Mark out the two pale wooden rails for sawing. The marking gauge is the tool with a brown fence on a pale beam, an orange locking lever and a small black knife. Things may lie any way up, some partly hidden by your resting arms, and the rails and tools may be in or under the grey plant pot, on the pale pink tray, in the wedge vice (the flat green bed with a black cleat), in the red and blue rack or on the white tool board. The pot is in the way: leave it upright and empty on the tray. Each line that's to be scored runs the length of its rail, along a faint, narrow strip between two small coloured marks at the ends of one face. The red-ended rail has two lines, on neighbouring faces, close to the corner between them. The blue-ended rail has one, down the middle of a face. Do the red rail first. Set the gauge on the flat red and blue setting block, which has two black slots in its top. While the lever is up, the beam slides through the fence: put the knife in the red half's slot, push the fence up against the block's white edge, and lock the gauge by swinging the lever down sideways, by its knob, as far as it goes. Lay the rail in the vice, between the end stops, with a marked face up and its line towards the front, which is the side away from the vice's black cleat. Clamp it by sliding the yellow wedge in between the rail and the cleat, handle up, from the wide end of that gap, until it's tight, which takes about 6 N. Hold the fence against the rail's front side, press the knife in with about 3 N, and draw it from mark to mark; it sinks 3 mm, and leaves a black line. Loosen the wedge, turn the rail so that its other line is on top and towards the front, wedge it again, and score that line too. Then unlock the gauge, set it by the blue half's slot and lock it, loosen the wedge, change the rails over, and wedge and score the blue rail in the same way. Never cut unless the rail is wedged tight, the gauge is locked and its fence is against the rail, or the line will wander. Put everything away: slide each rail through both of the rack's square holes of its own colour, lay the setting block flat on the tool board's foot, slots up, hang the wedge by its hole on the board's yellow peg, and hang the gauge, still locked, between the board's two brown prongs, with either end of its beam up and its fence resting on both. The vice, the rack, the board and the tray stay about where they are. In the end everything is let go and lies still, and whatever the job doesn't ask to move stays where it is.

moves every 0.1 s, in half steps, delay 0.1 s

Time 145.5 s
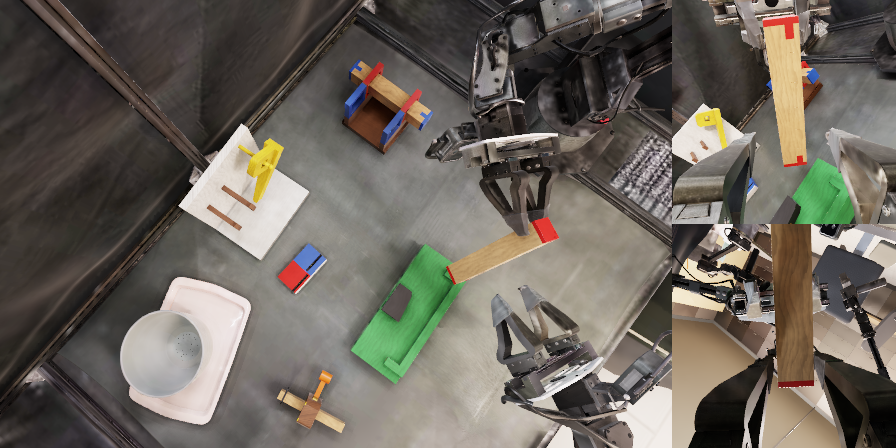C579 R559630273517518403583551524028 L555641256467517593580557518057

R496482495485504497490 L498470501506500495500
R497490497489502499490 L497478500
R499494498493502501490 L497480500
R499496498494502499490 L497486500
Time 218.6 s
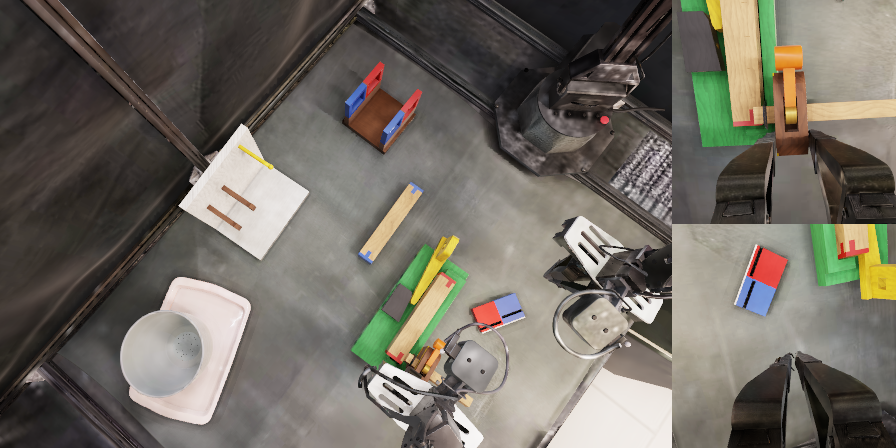C579 R576660263477597493429488569000 L529671224515596522580501440024

R469494535483484460500 L497500490
R467498535475486463500 L499500493
R465500533469488466500 L501500494
R464504532463490474500 L501500494
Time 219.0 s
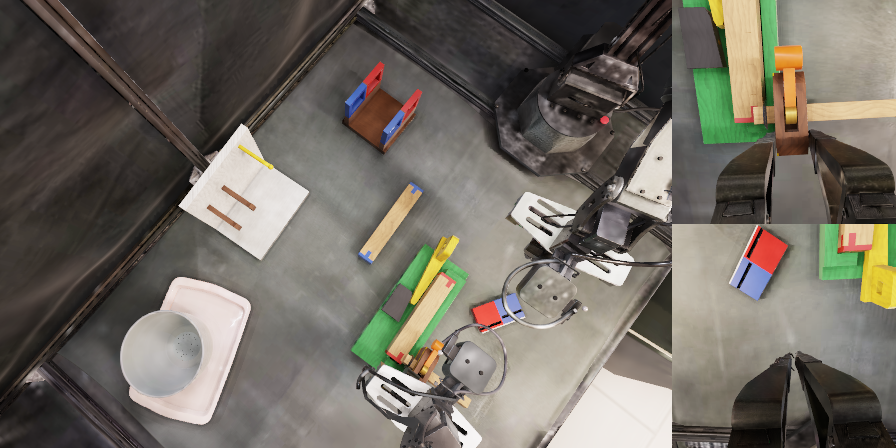C579 R570660270501598483420511559000 L528671224515596522580501440024

R463506530458494477500 L503500495
R460512527455498483500 L503500495
R461514524453502487500
R461520522451506494500
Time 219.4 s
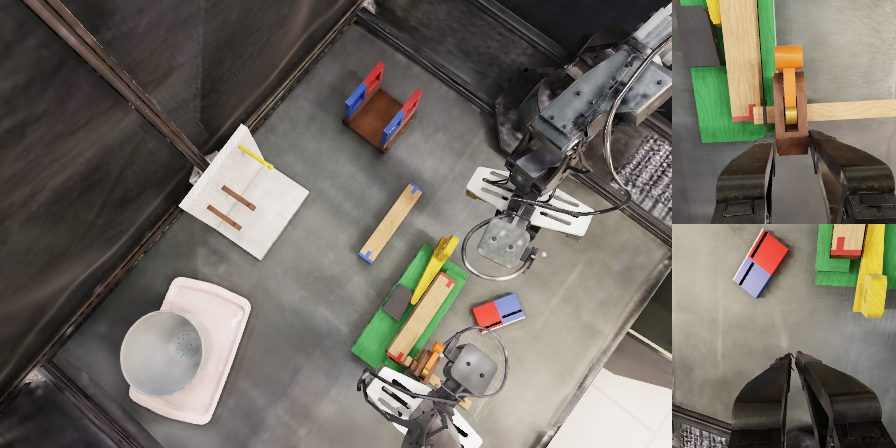C579 R564662276514591461418533547000 L528671223515596522580501440024

R460524520450508499500
R460532517452512501500
R460538514456516503500
R472528507469514500500
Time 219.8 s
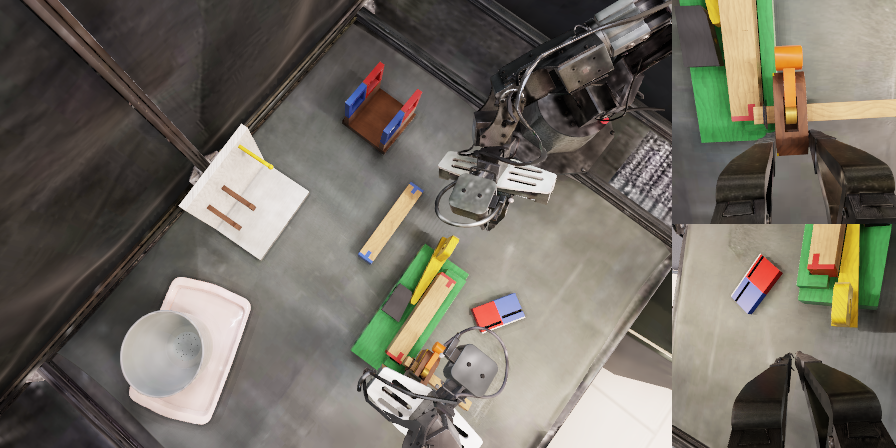C579 R557667281513577437418544537000 L528671223515596522580501440024

R479528499476512499500
R483528495482508500500
R486530496483508498500
R486524499486508499500
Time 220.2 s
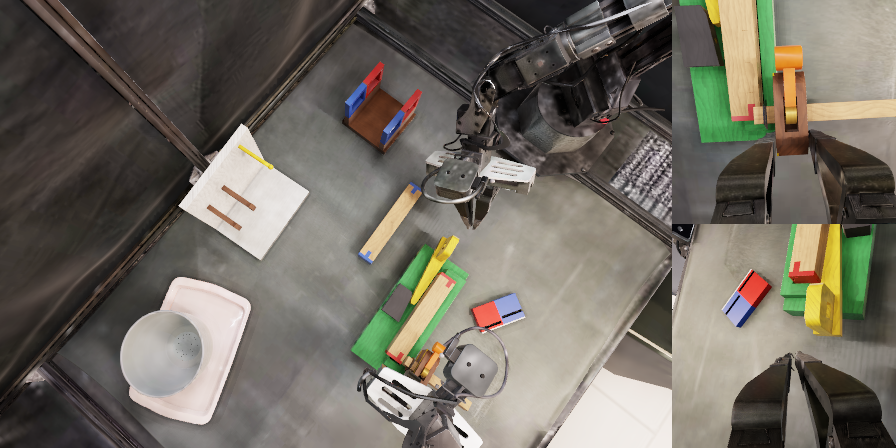C579 R554672282509568427418547534000 L528671223515596522580501440024

R490520498487506497500
R490518498489506499500
R490516498489506499500
R490514498490506500500
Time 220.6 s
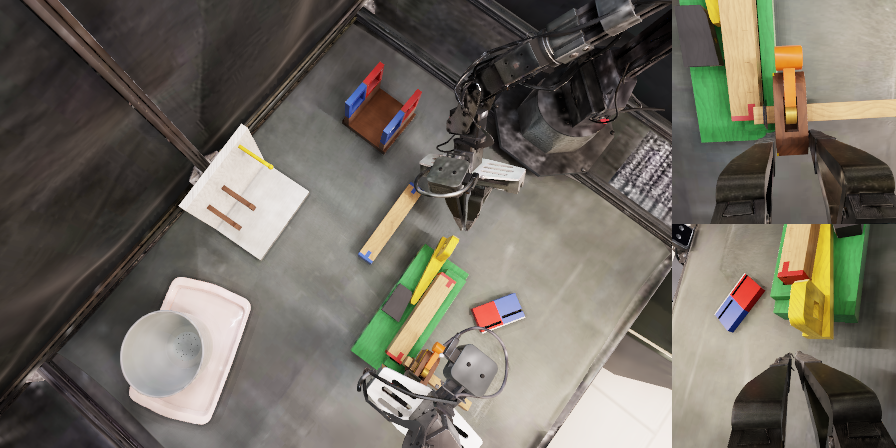C579 R552676282507564423419548532000 L528671223515596522580501440024

R490514498492506499500
R496512498493504498500
R496506498493504498500
R497502500496504498500
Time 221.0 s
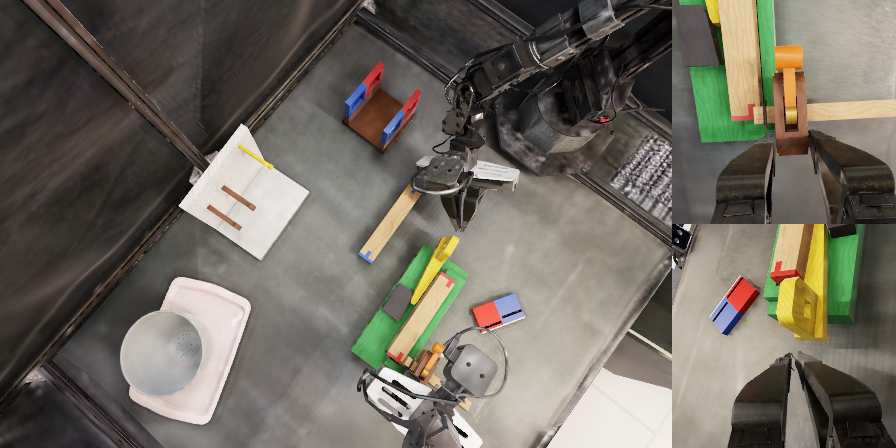C579 R551678282506561421419549532000 L528671223515597522580501440024

hold
hold
hold
hold
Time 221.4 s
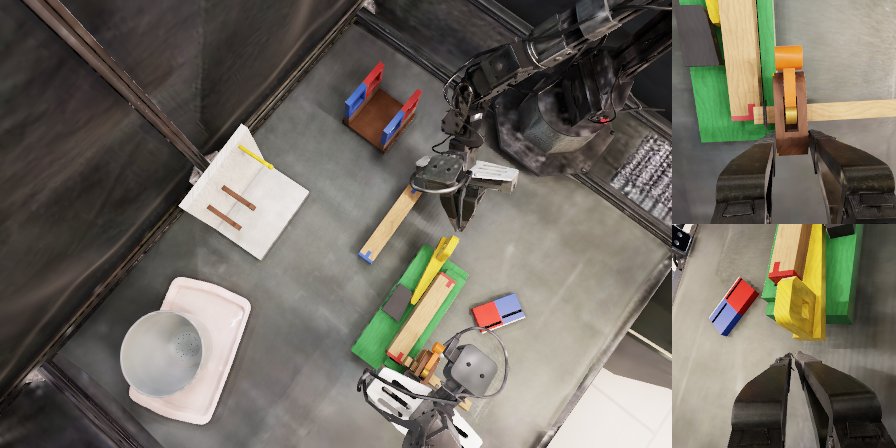C579 R551678282506561421419549532000 L528671223515597522580501440024

hold
hold
hold
R491504489
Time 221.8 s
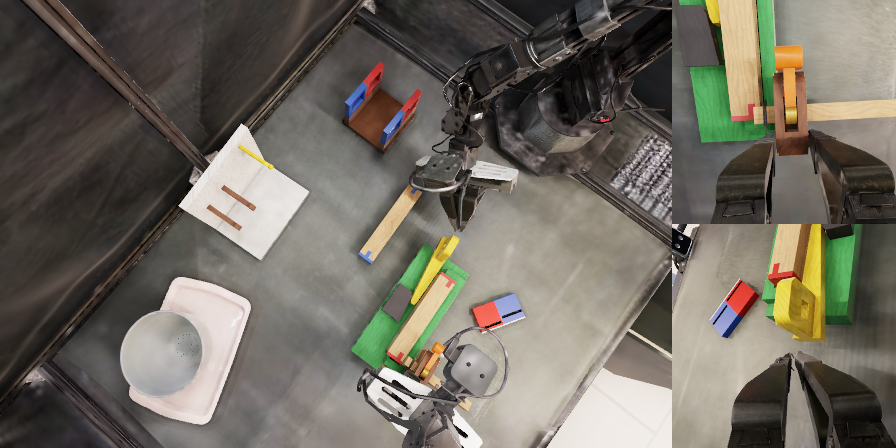C579 R551678282505560420420550532000 L528671223515597522580501440024

R484510480
R479508471
R477502465
R475498463
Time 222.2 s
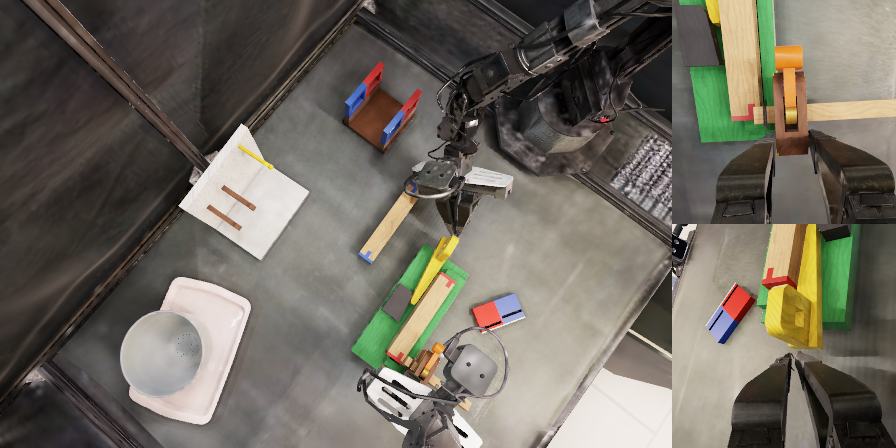C579 R549680279506560420421551533000 L528671223515597522580501440024

R474498462
R474496462
R475494463
R481494474
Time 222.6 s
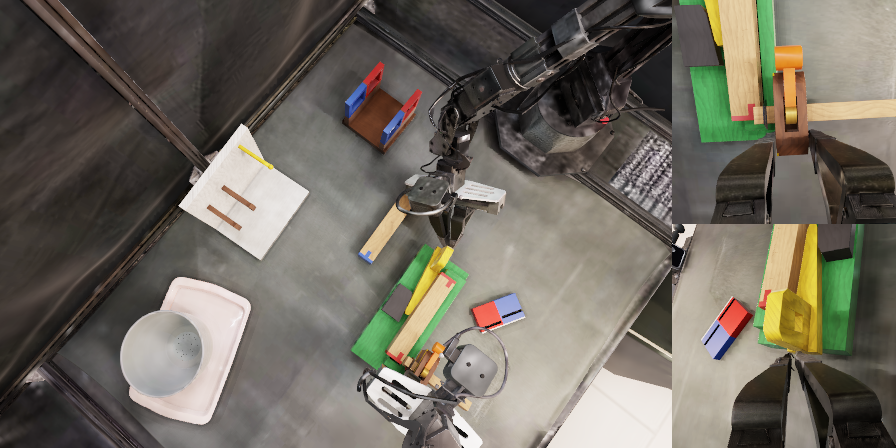C579 R546681274506560420420551533000 L528671223515597522580501440024

R481494474
R481494477
R484494477
R485494479
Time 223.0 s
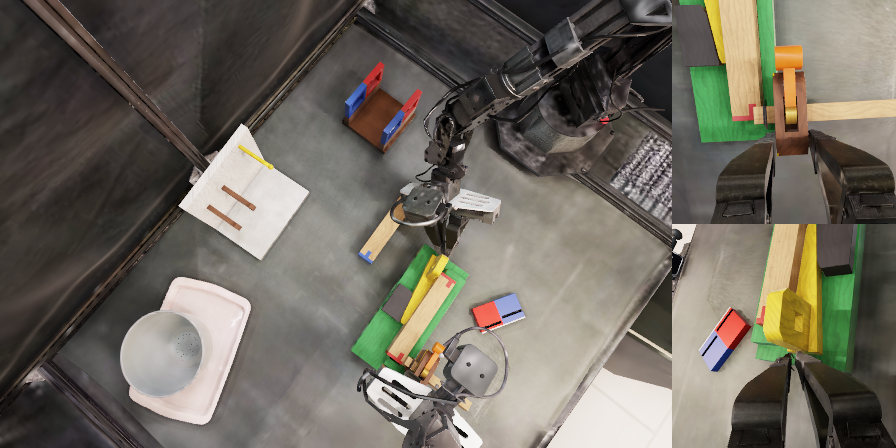C579 R545681270506560420420551533000 L528671223515597522580501440024

R484496480
R485494481
R485494481
R485494479
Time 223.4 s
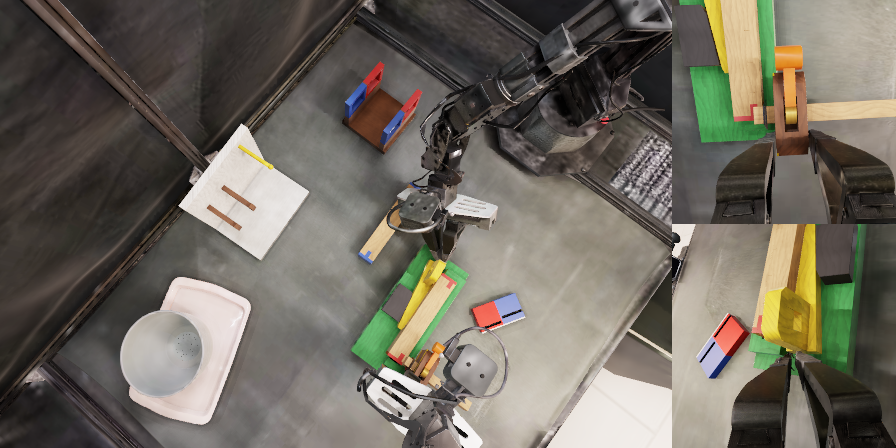C579 R543681268506560420420551533000 L528671223515597522580501440024

R486494480
R487492485
R489490486
R489490486
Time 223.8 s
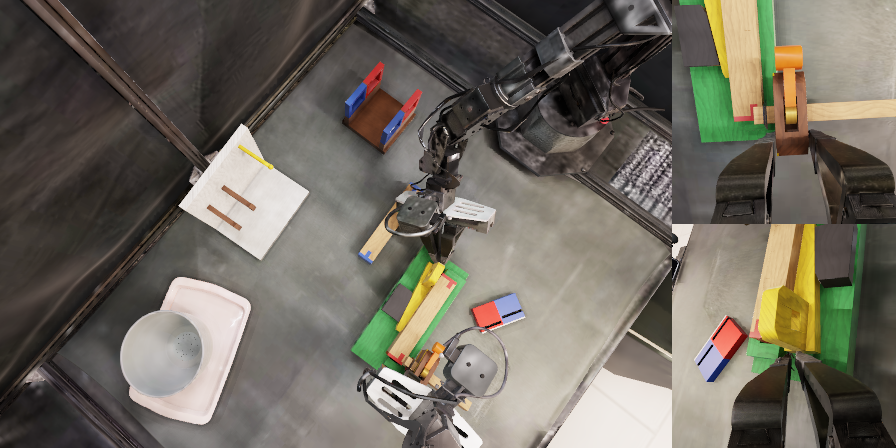C579 R543682268506561421420551533000 L528671223515596522580501440024

R489490486
R489488486
R490490488
R490490488
R489488486
R489488486
R489488486
R490490488
R490490488
R487488485
R486486483
R484486480
R484484480
R485484481
R486486483
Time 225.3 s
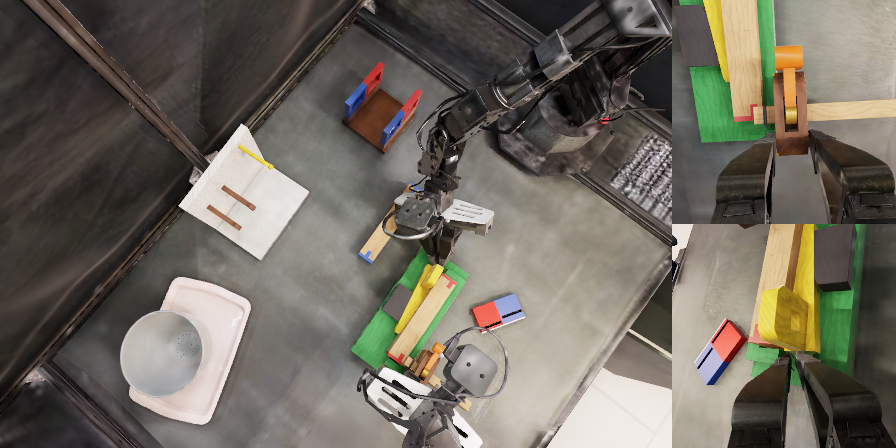C579 R542682267506561421421551533000 L528671223515596522580501440024

R487486485497498505500
R486484483497498505500
R486484483497500505500
R487484485497500505500
R487484485497500505500
R487484485497500505500
R487484485497500505500
R487486485
R487486485
R487486485
R487484485497500505500
R487484485497500505500
R487484485497500505500
R487486485
R492490491497500503500 L497500505498502501490
R496494495 L494502505494502502490
R499496498498500501500 L492502509494500502490
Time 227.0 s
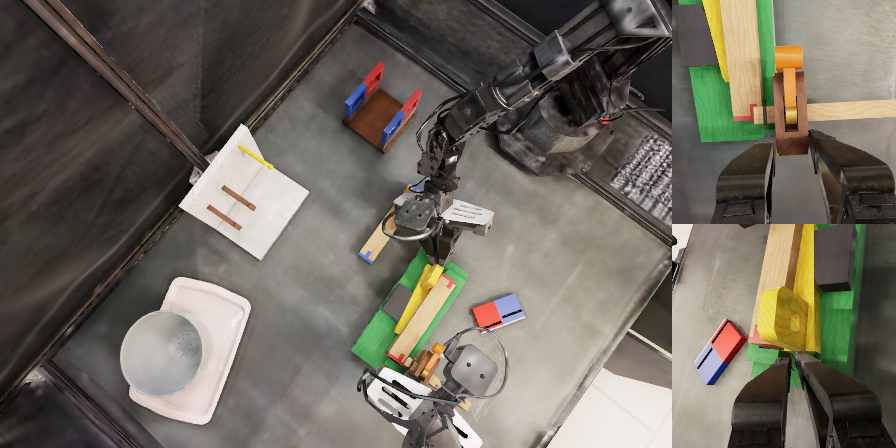C579 R542682267506561421421551533000 L528671223515597521579501439024

R503498500 L493502514
L491504518
L488504517
R499496498 L490502516
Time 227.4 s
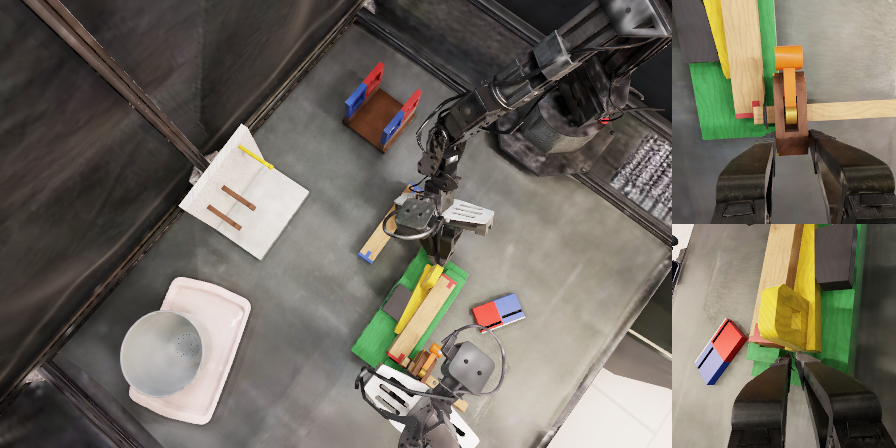C579 R543682267506560421421552533000 L527672223514597519579501439024

L490504516
R499496498 L490506513502498499490
L492506512
L492506506
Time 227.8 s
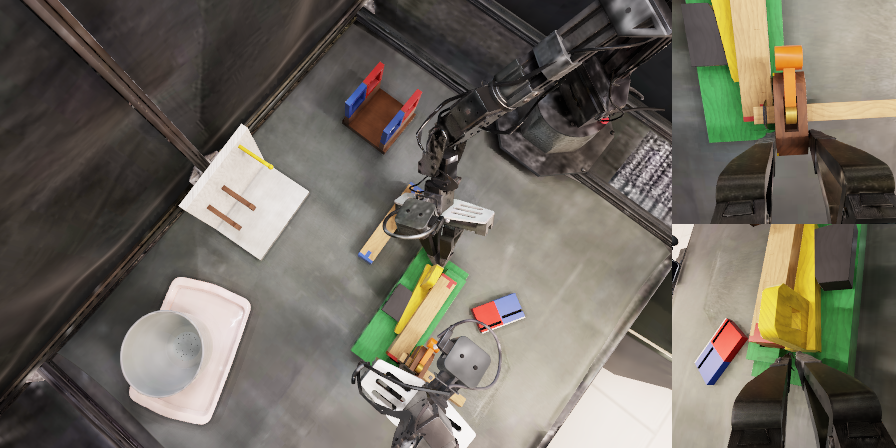C579 R543682267506560421421552533000 L526672225515597520579500439024

L492504506
L491504505
L491504505
L494504505
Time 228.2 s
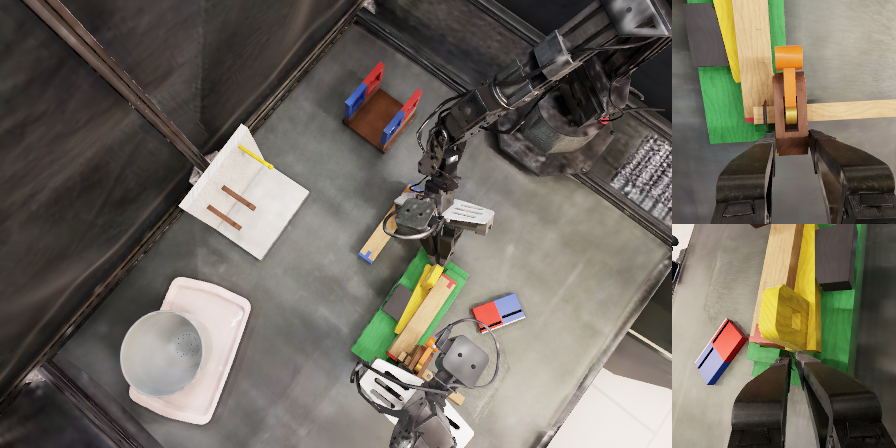C579 R543682267506560421421551533000 L526672225515597520579500439024

L495502504
L495502504
L497502503
L497502503
L497502503
L497500503
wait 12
L498502501
L502504499502500499490
L500508500505500496490
L500512500506500495490
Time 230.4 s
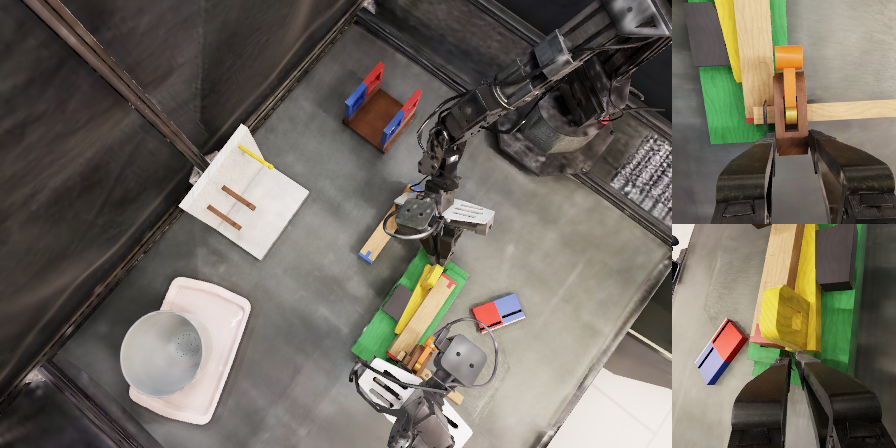C579 R543682267506560421421551533000 L526673225515597520579500439024

L500510497511500491490
L499508498514500491490
L497508497515502490490
L497506497517502489490
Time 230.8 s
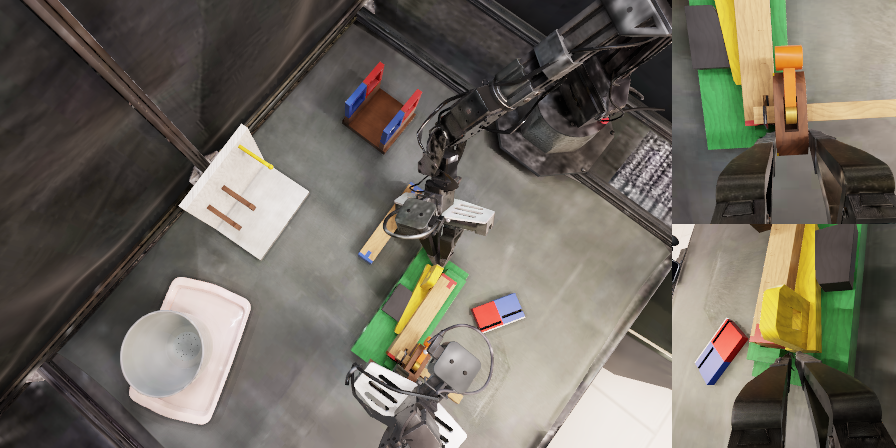C579 R543682267506560421421551533000 L526674225520594526580500439024

L506506508511502494490
L514502520506502498490
L521500529
L528498537
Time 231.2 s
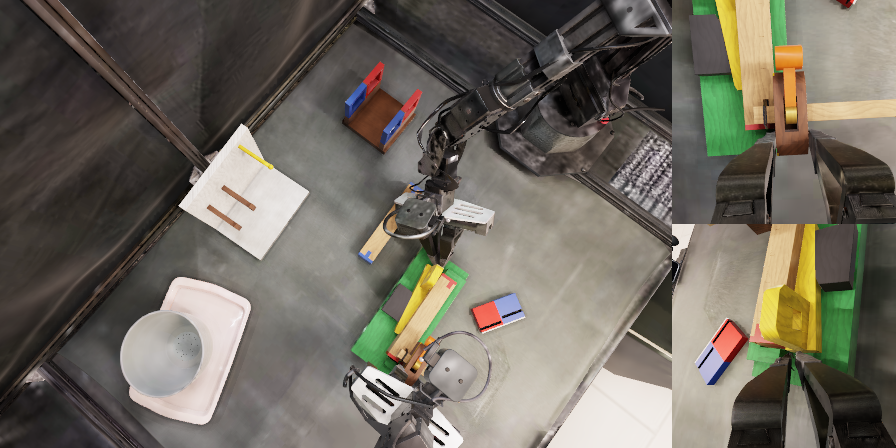C579 R543682267506560421421551533000 L527674226524592531579500439024

L529496538
L528494537
L529490538
L532494539
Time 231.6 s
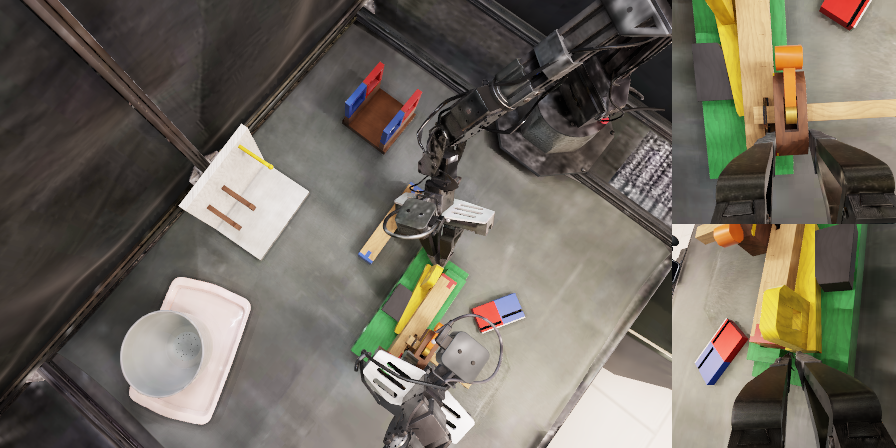C579 R543682267506560421421551533000 L530674231523592531579500439024

L531494542
L531492542
L532492539
L530490540
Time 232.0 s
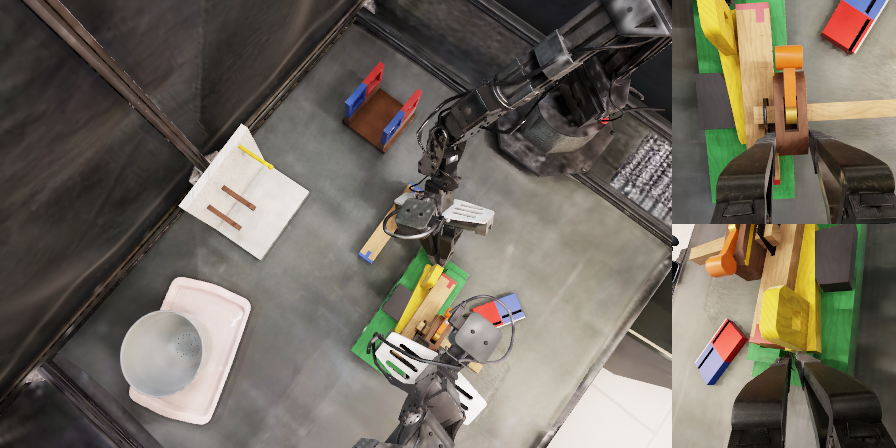C579 R543682267506560421421551533000 L535674237523592530579500439024

L532490539
L533488540
L531490542
L533490540
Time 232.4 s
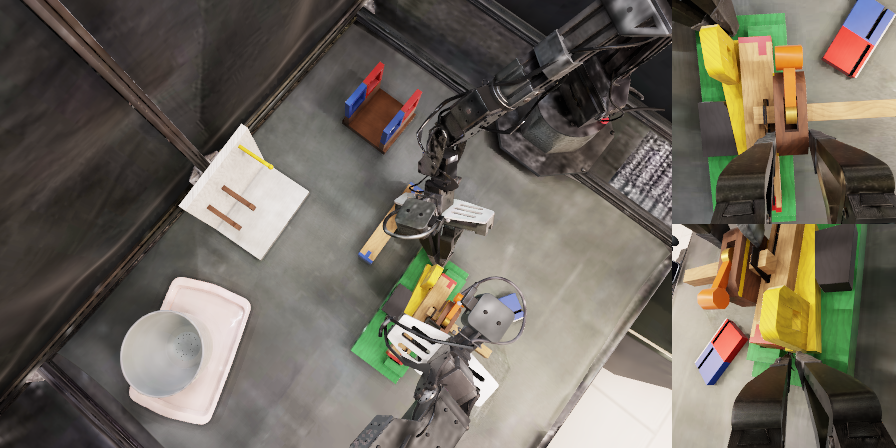C579 R543682267506560421421551533000 L539674243523593530579500439024

L532488539
L528490534
L524492529
L519490520
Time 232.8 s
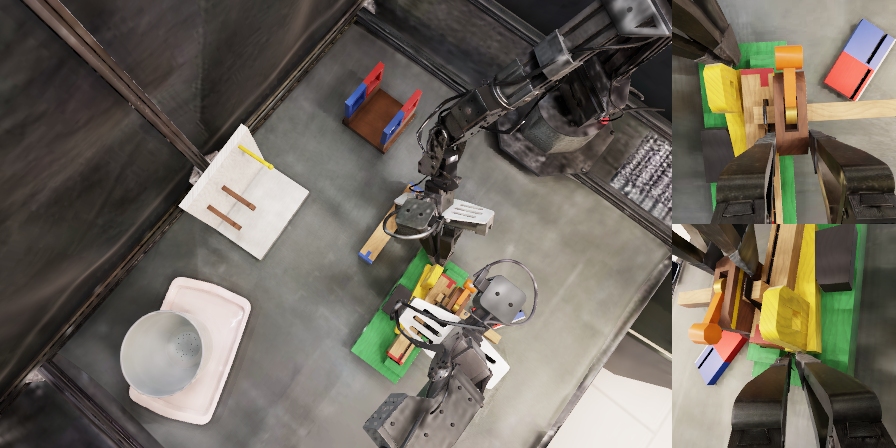C579 R543682267506560421421551533000 L542674248523593530579500439024

L517490517
L518490519
L519490520
L519490520
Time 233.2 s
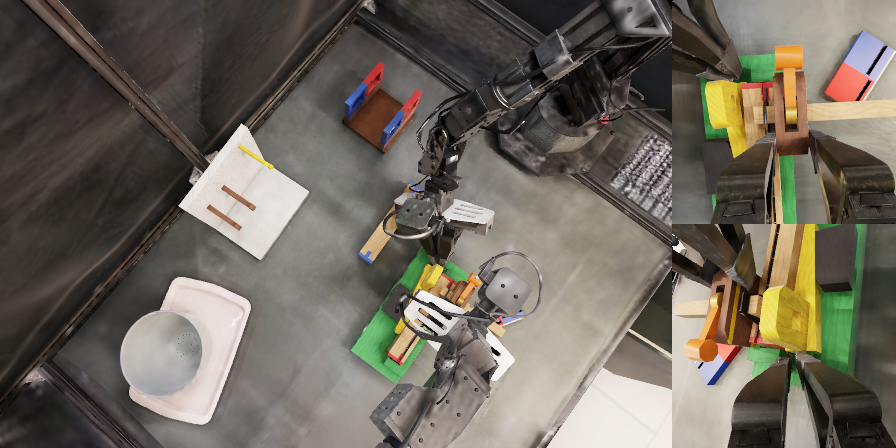C579 R543682267506560421421551533000 L544674250523593530579500439024

L518488519
L514488514
L510490510
L509490508
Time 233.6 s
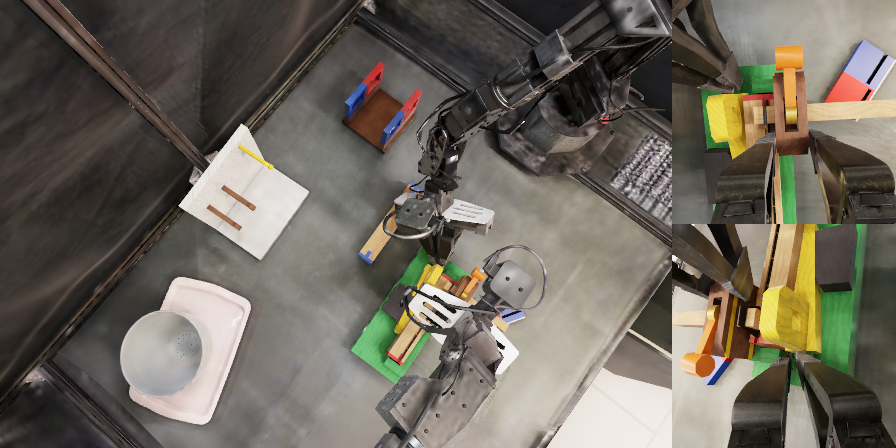C579 R543682267506560421421551533000 L545674252523593530579501439024

L509490508
L500500500500500500490
L500500500
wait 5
L501496502
hold
L501496502
hold
R509482521 L506470495
R519464542 L512442490
R518454544512502498536 L511430466503500497490
R517456533520500499536 L508426444508500494490
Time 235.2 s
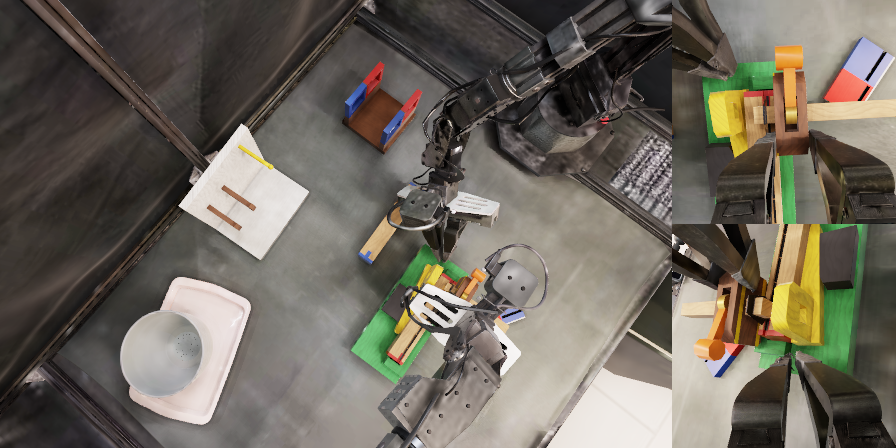C579 R543678270506561421420550533005 L545672251520594529580501440024

R514462520524498501526 L511428431508502491490
R505466506527496504507 L512456410506506492490
R497468497528496506500 L515478392506508492490
R494468489528496506500 L513490386506508492490
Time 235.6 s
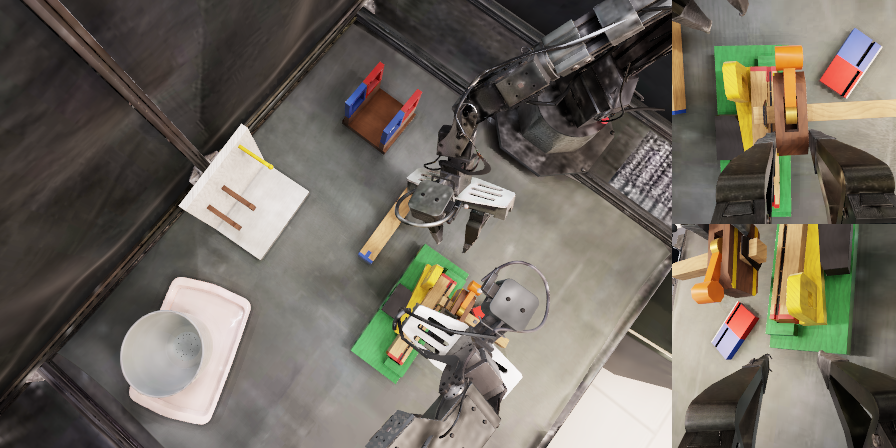C579 R546671274506571430421546541035 L541665244521592532582502442024

R490470488529496507500 L508500390506508492490
R487472485529496507500 L504508394505508493490
R485474484528496508500 L501514393505508493490
R488482489518496506500 L507506420503508495490
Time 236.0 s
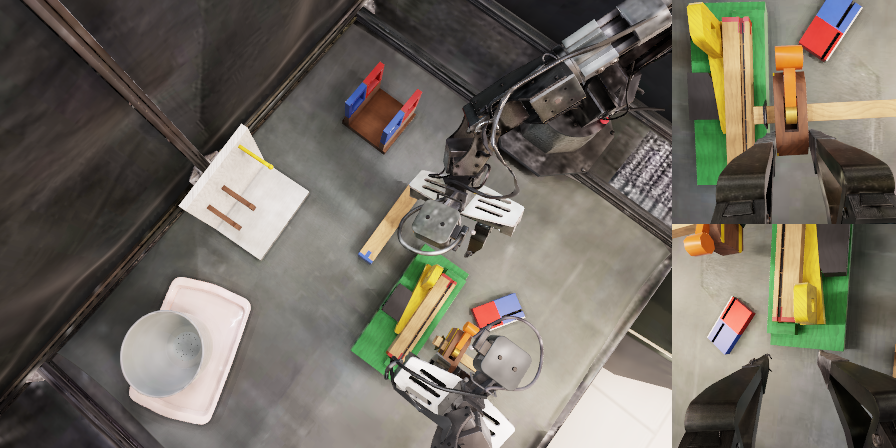C579 R545666272506583444420537547035 L539667230522591535582502443024

R487484487518496506500 L508512421503508495490
R485484484522498505500 L503522418503506495490
R485482479528498506500 L500530405503508495490
R487486477529496504500 L504542407503510495490
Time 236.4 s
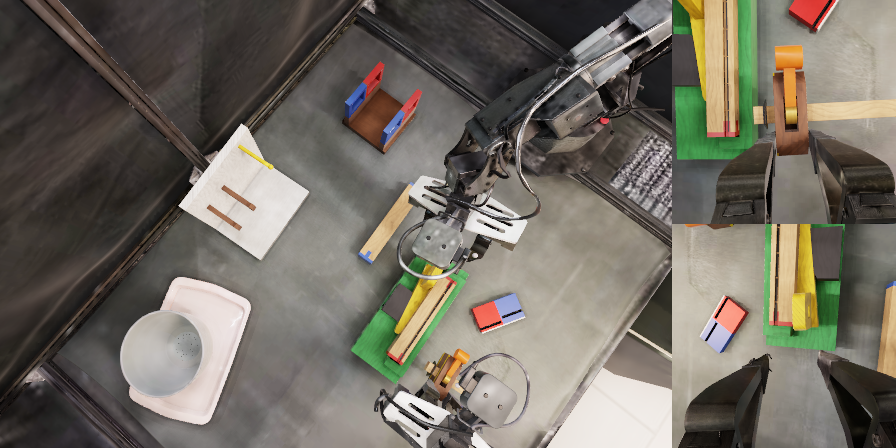C579 R543663270504589455419529550035 L536671220523590537582502443024

R484488477528496506500 L503550418503510495490
R484490480525498505500 L503552428503510495490
R486492483519498505500 L504540442503508497490
R484498480525498505500 L507538455502510499490
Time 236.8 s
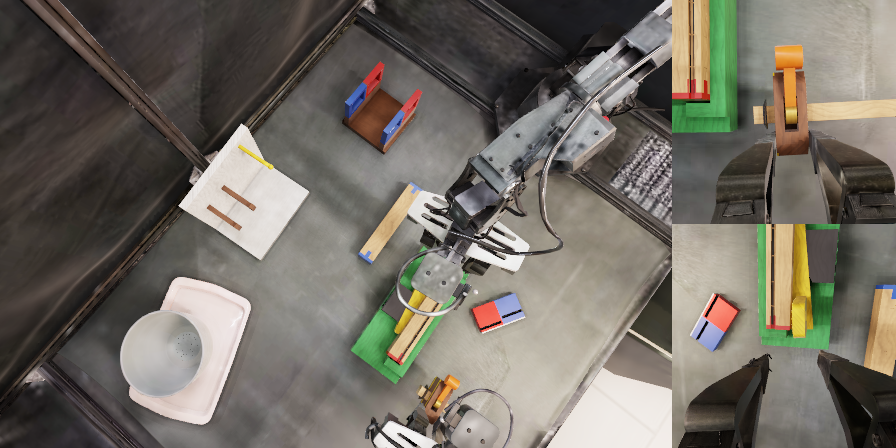C579 R541661267503596471417519553035 L534679211526588540582502443024

R483502476531498506500 L509538467500508500490
R488502479525498505500 L509534470498508501490
R489508483519498505500 L509524470498508501490
R488514489517500505500 L509518470498508501490
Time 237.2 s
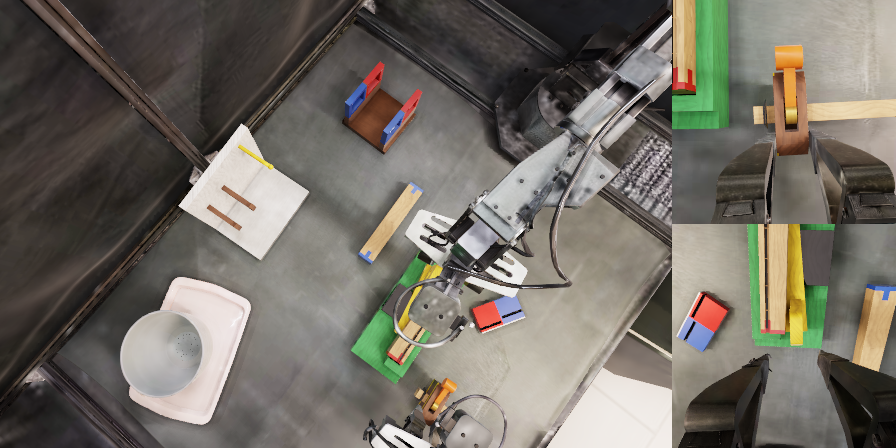C579 R540662265502599486417509554035 L534683210527587541582502442024

R488514489517500505500 L509516470497506500490
R490512488514498504500 L509516470497506500490
R491514489514498504500 L509514470498506501490
R491510492511500504500 L509512470497506503490
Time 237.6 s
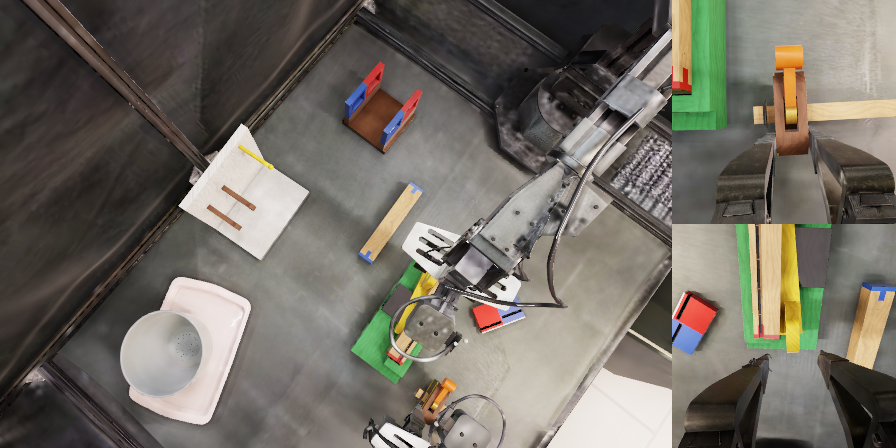C579 R539665264501600496416503554035 L535684210527587541582502442024

R494504492 L507518471497506503490
R494498492 L509518470497506500490
R495498494 L509516470498508501490
R495498494 L509514470498506501490
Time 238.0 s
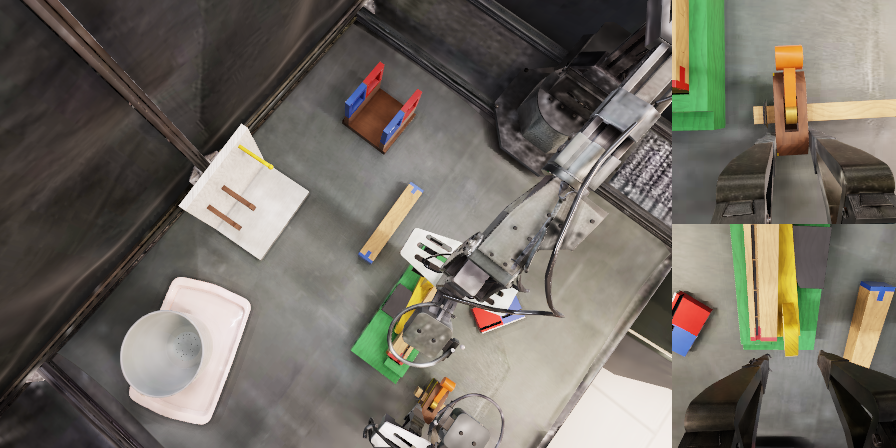C579 R538666264501600501416500554035 L535685210527587541582502442024

R498498494 L509512470497506503490
R499498496 L509510470496506501490
R497498497 L509508470497508500514
L510508471498508501514
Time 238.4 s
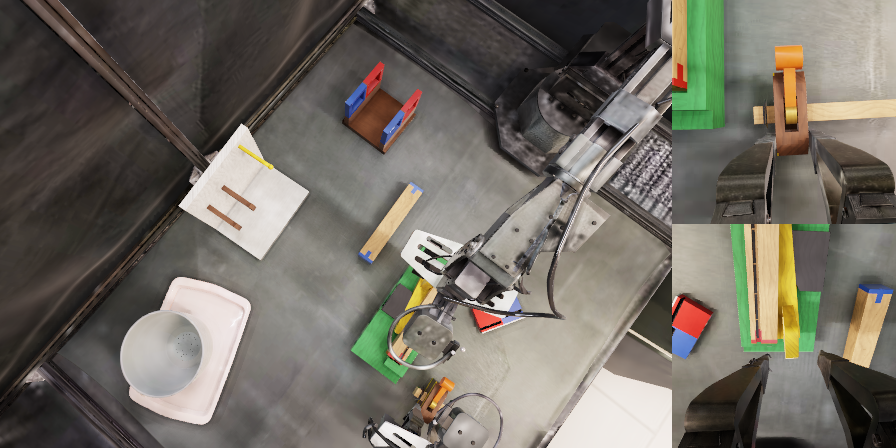C579 R538666263500600500416500554035 L535686209527587541582501442024

L505506475498506501512
L503506485
L499504493
L499502496
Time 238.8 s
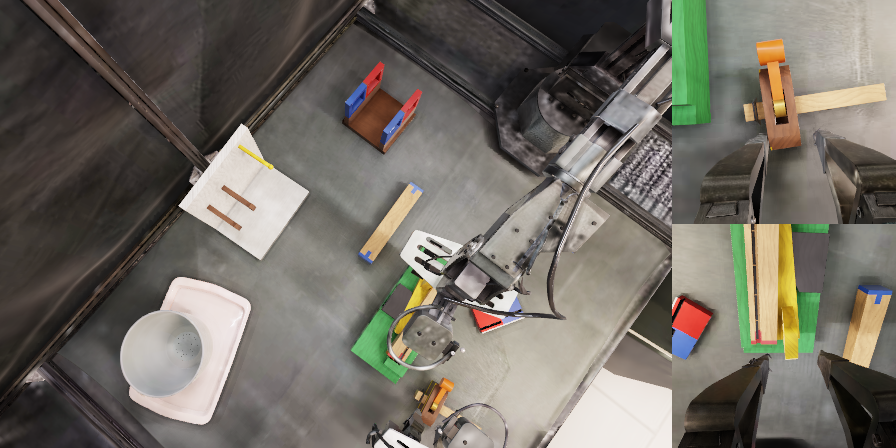C579 R538666263500600500416500554035 L536686207528587539580501440036

hold
hold
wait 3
R499522498 L496498501
R499542496499498498500 L493496504
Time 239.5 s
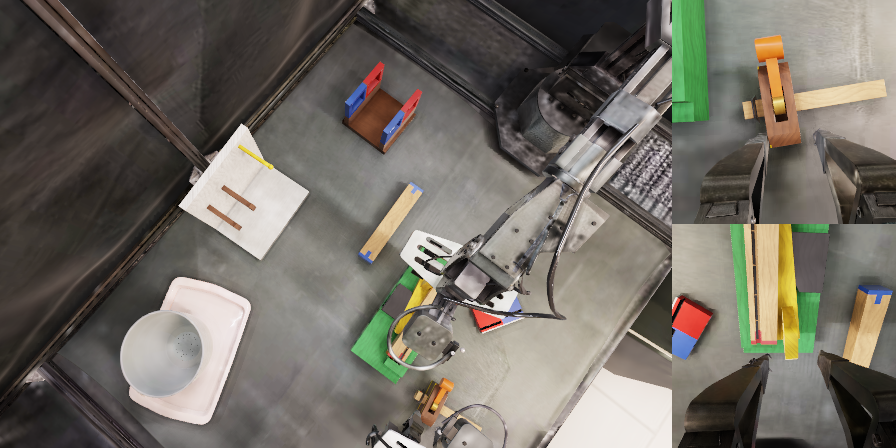C579 R538666263500600500416500554035 L535687206528588539580501440036

R500548497 L486472493
R504548502 L482444484
R505546506 L480432485492500506507
R506544508 L484438487483500514507
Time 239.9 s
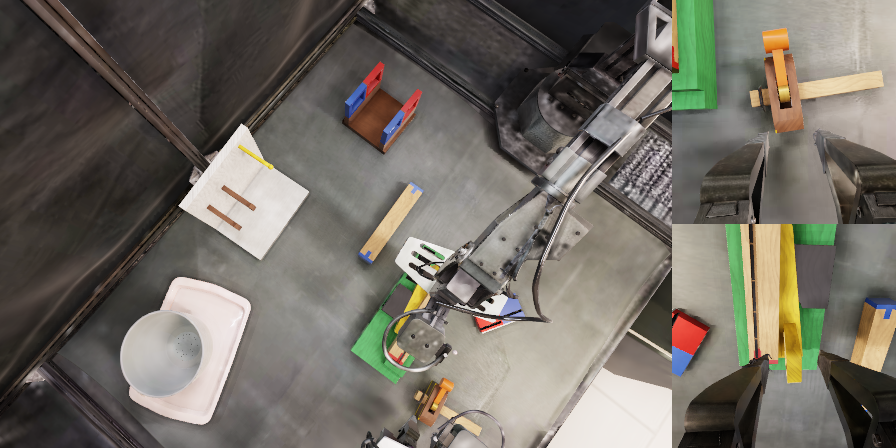C579 R537672261499600499416500554035 L533683204527589538580502440037

R506530508 L493448504476498517505
R506518508 L497452518471496518500
R508510509502500499485 L498456533468494521500
R508510509502500499485 L499462534468494524500
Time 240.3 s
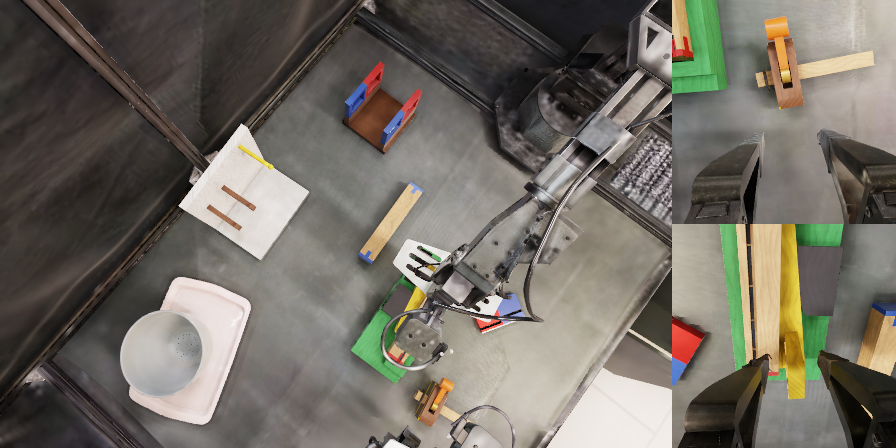C579 R537676261499600499416500554033 L530675203515596524578503438043

R506508508502498499471 L501462536471496521500
R505506509502498499478 L501464536476498517500
R504504507502500499489 L501468533480498514500
R505504506502500499489 L502476524488498507500
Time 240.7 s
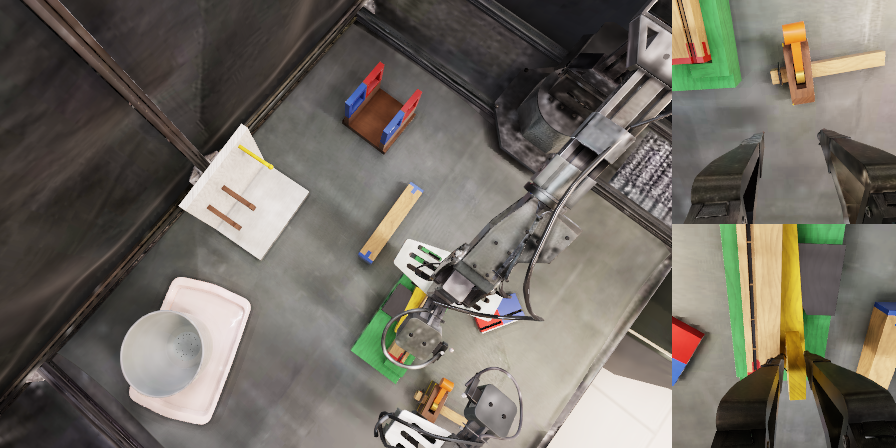C579 R537676261499600498416500554012 L530671207501600506579503438043

R505506506502500499489 L504482517494498502500
R506508508 L506488513
R507508512 L506488513
R511508517 L503488513
